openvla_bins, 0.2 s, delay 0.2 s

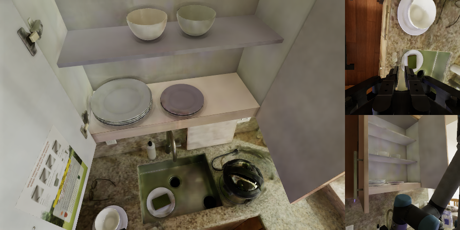R -184 540 793, -2 38 93, -32 -88 35, 12. Camera 1455, 0 -65 -76

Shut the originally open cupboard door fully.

115 126 91 138 130 131 1
